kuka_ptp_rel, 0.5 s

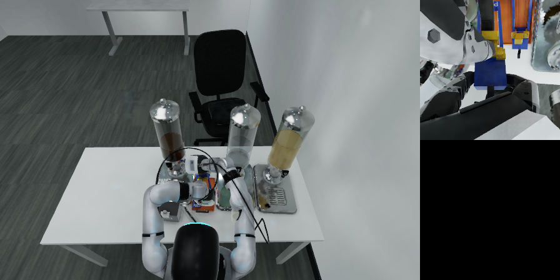R joints -101 -21 74 63 -58 -56 1, 429 16 219, 38 -36 -85, 25 93 -28, 45, tips 12 102 172, 8 169 178, -1 112 104, -22 117 102, -41 127 102. L joints -115 30 -100 -3 105 -59 22, 374 24 204, 93 24 -27, -25 -12 -96, 12, tips 13 118 160, 20 152 173, 17 112 102, 38 117 97, 57 126 94. Camera -128 -36 1108, 65 2 -76, 4 -100 0

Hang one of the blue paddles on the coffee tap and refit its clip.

R: PTP_REL {A1 0.05, A2 0.10, A3 -0.19, A4 0.28, A5 -0.16, A6 -0.08, A7 -0.14}
R: GRIP(0.0)
L: PTP_REL {A1 -5.25, A2 4.36, A3 -1.82, A4 -9.31, A5 -11.38, A6 0.32, A7 -8.28}
L: GRIP(0.0)
